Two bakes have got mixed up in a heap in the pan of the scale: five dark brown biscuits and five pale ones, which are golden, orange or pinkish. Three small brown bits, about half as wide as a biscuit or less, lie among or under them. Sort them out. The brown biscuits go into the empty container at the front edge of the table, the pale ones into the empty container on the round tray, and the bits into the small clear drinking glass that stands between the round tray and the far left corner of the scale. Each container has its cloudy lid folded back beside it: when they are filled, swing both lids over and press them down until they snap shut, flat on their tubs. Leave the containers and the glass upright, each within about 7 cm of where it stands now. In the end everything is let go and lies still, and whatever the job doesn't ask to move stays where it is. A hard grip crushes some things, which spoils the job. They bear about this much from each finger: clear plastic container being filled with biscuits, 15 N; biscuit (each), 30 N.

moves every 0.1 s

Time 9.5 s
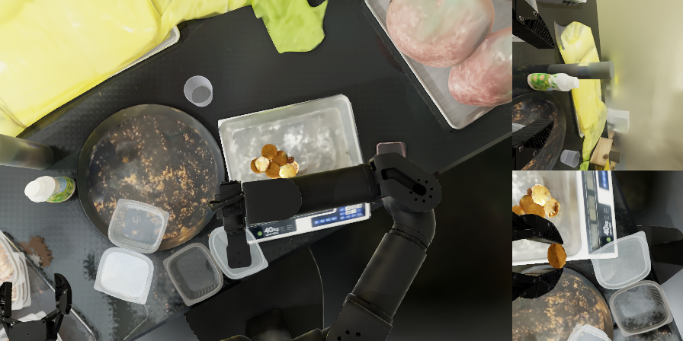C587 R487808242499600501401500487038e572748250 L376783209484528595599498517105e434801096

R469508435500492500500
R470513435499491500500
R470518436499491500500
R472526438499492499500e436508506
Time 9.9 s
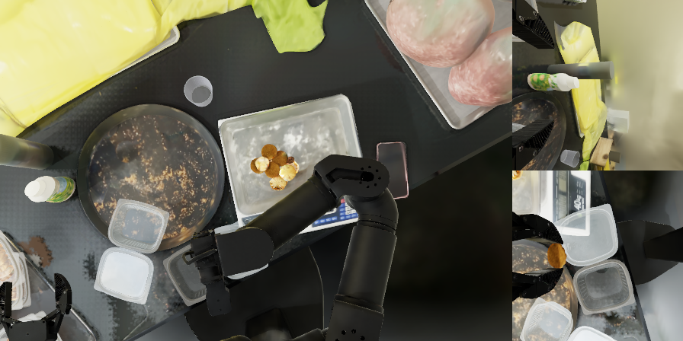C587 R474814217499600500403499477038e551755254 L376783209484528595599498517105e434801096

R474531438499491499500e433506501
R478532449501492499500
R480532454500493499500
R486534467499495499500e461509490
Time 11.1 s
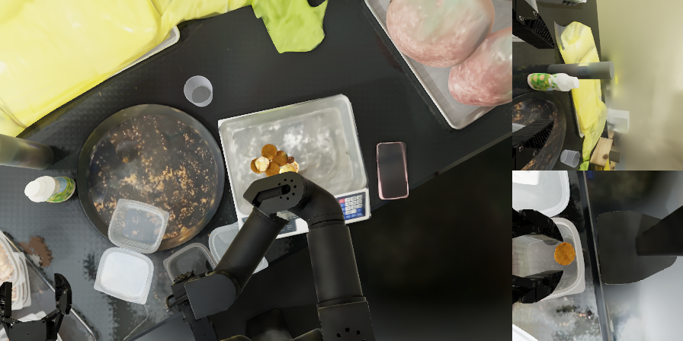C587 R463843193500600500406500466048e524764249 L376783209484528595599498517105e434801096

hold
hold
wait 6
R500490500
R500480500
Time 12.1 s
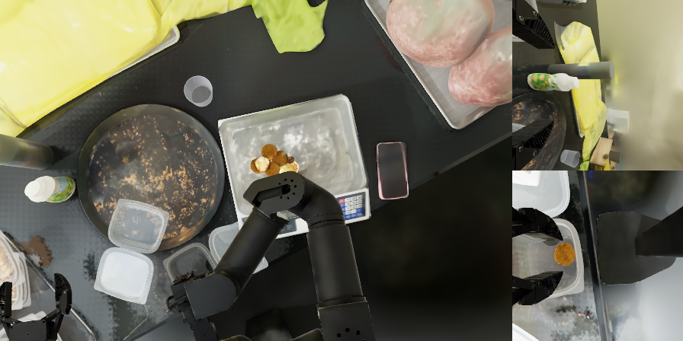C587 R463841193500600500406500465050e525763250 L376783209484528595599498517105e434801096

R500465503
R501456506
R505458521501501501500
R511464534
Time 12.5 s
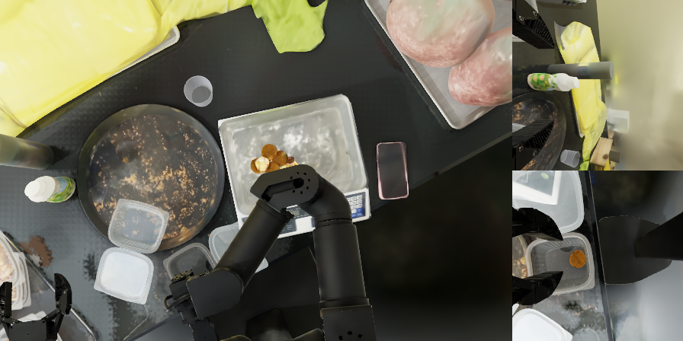C587 R466826198500600500406500466050e530756253 L376783209484528595599498517105e434801096

R518467548501502501500
R521466555500503501500e558463511
R523470562501503501500e561463505
R522473566502503502500
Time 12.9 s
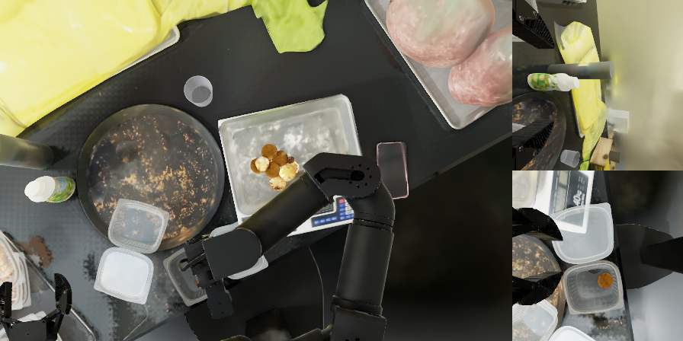C587 R475814220500600499406500467050e552744256 L376783209484528595599498517105e434801096

R524481566501503501500
R525486567501503501500
R526492567501504500500
R527495567501504500500
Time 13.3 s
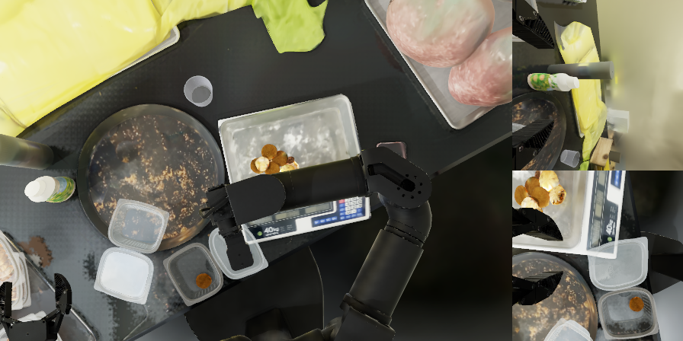C587 R486810246500600500405500469050e570739253 L376783209484528595599498517105e434801096

R527496566500503500500
R527496567
R526496567501503501500
R526496566501504501500
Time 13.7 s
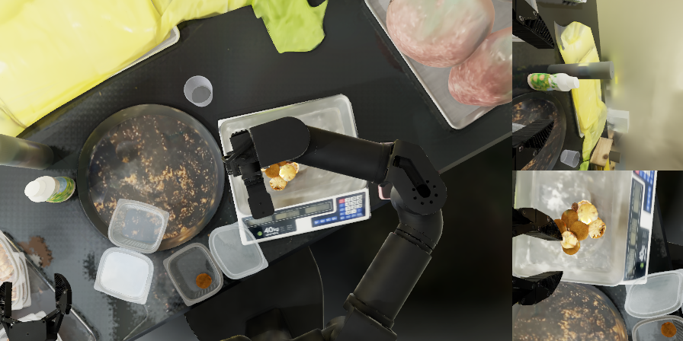C587 R497809272500600500404500471050e574737251 L376783209484528595599498517105e434801096

R523496557500503500500
R519496549
R512497535501502501500e491503504
R509498525e493503503
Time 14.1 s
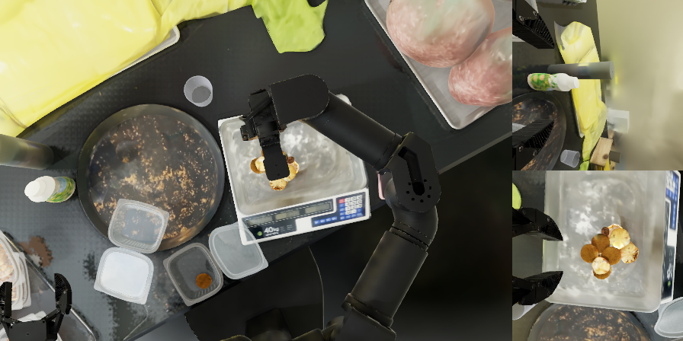C587 R505809290499600501403500474050e572737252 L376783209484528595599498517105e434801096

R504499511
R500499504
R498499500
R498499500
R498499500
R498499500
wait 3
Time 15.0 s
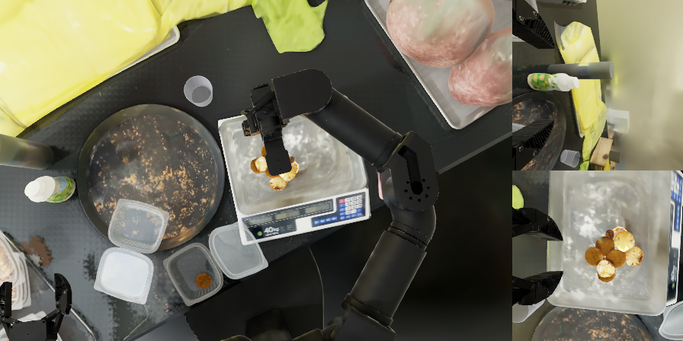C587 R505808292499600501403499474050e571738252 L376783209484528595599498517105e434801096

R501506492500500496500
R502512483500500493500
R504520474501499490500
R505524470501499488500
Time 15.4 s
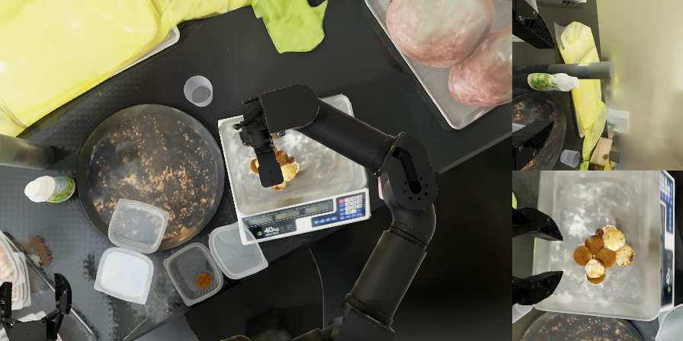C587 R506814285510599502404510475050e571739252 L376783209484528595599498517105e434801096

R505525477500499491500
R504525488500499496500
R505519496
R504515498
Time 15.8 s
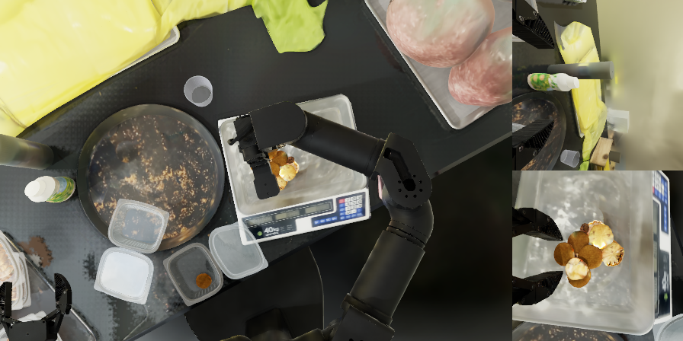C587 R507822281515599503405515474050e571741252 L376783209484528595599498517105e434801096

R503510500
R503507499e499496501
R502503499e499494501
R502502500
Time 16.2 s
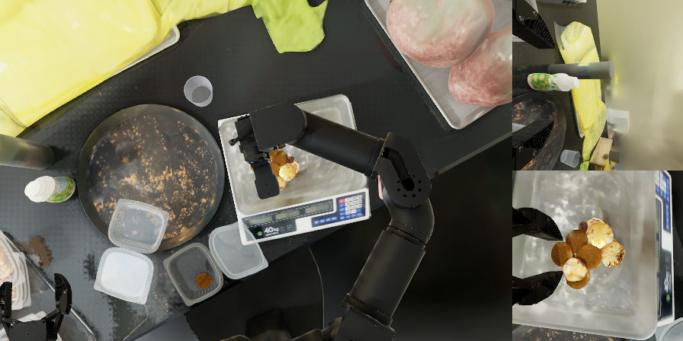C587 R507824281515599503405515474050e571741252 L376783209484528595599498517105e434801096

R502502500500501499494
R502502499500501499494
R502502499500500499488
R503502499500500499488
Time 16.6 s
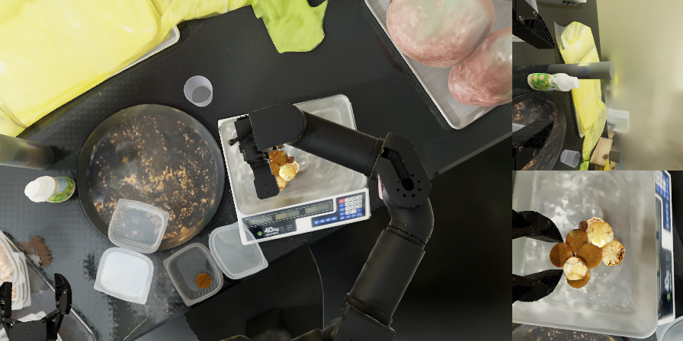C587 R507824281515599503404515475042e571741252 L376783209484528595599498517105e434801096

R503502500500500499488
R503502500499500499489
R503502500499500499491
R503502500500500499494
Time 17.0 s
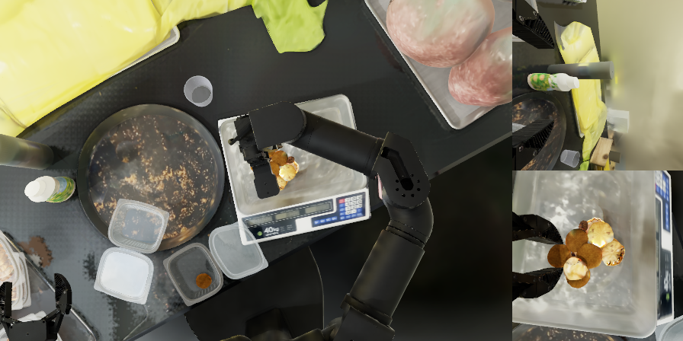C587 R507824281515599502405515474038e570741252 L376783209484528595599498517105e434801096

R503502500500500499494
R503502500500501499504
R503502500
R503502500
R503502500
R503502500
R503502500
R503502500
R503502500
R503502500
R503502500
R503502500
R503502500
R503502500
R503495500
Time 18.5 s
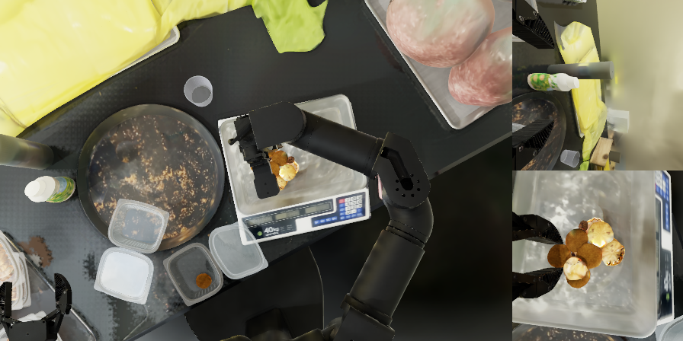C587 R507824281515599502405515474038e571740252 L376783209484528595599498517105e434801096

R503488499
R500477500500500504500
R498469502500500507500
R496464499500500509500
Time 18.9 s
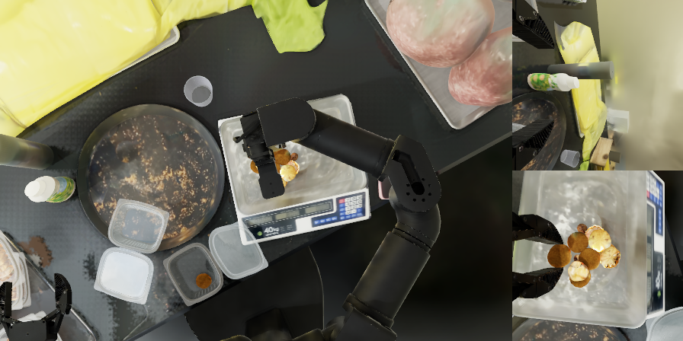C587 R508815280510599501404510474038e574738251 L376783209484528595599498517105e434801096

R492462494500500510500
R491470491500500508500
R491479491500500506500
R495490495500500503500
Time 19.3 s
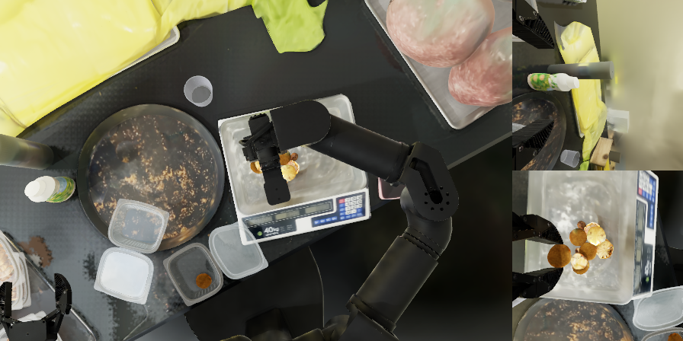C587 R505805276501600500403501474038e579735248 L376783209484528595599498517105e434801096

R498495500
R499498501
R499498501
R498498501
R499498500
hold
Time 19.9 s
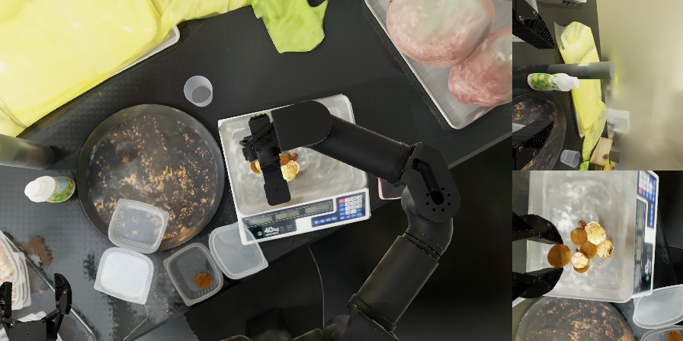C587 R505805276500600500403500474038e579735248 L376783209484528595599498517105e434801096

hold
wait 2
R494501492
R488502483500499501500
R479504469500496500500
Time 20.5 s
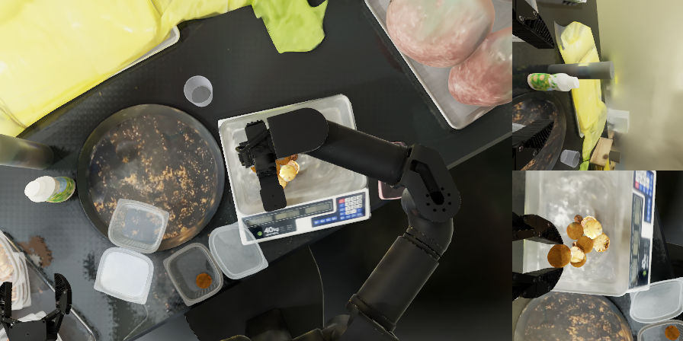C587 R501805272499600501403499474038e579735249 L376783209484528595599498517105e434801096

R473505459500495500500
R466507447500493500500
R463508441499493499500
R461509437499492499500
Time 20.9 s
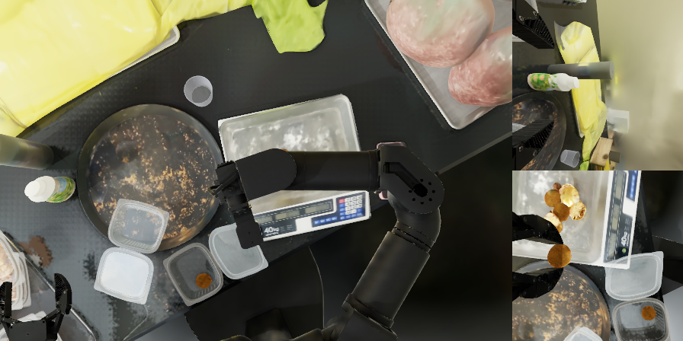C587 R487807251499600501406499467038e571736252 L376783209484528595599498517105e434801096

R462509437500493499500
R463513438500493500500e454516512
R463517439499492500500e448520510
R464526440499493499500
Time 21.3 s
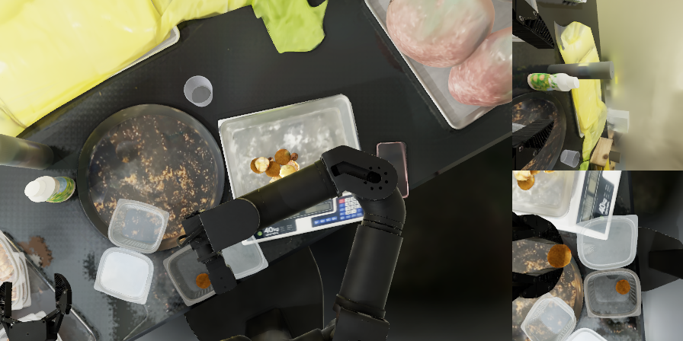C587 R471812228499600501409499459038e552742256 L376783209484528595599498517105e434801096

R466533443500493499500
R471538447499493499500
R474539452499494499500
R483539467499496499500
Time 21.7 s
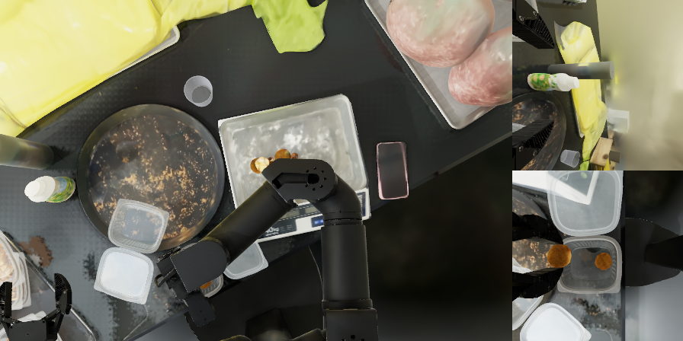C587 R458827208498600501412499452038e531751255 L376783209484528595599498517105e434801096

R491539478499497499500
R497537492
R501535496
R503528499
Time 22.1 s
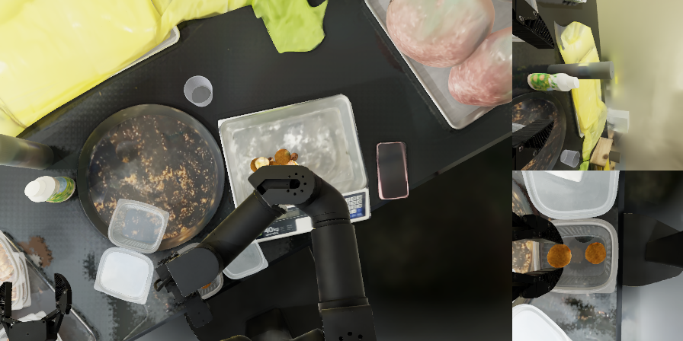C587 R456840205498600501413499451038e526757252 L376783209484528595599498517105e434801096

R503522498e501518494
R502512498500499499514e502513496
R503505498499500499513
R501501500500500499510
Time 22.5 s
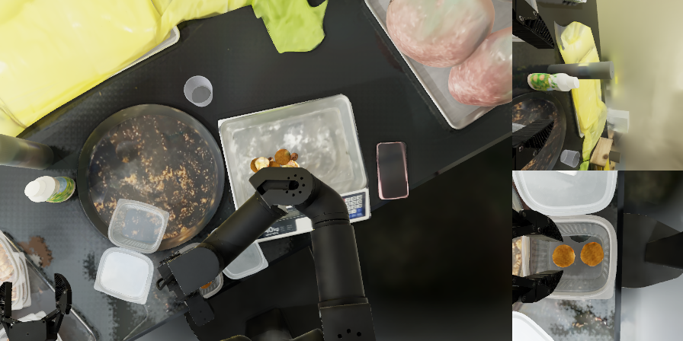C587 R456844204499600500413499450048e527761251 L376783209484528595599498517105e434801096

hold
hold
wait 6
R500490500
R500480500
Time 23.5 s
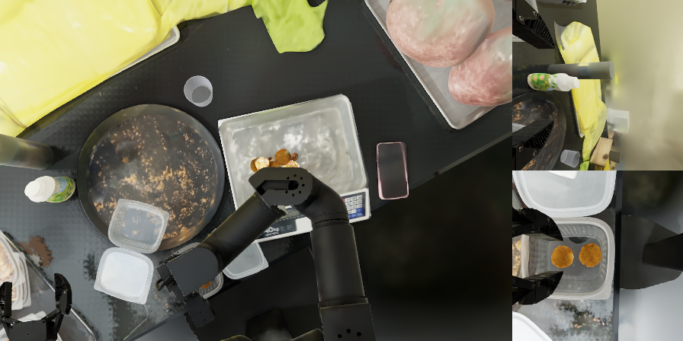C587 R457842204501600500413501450049e527760251 L376783209484528595599498517105e434801096

R500465503
R502456505
R511454515500505502500
R521457524500509502500
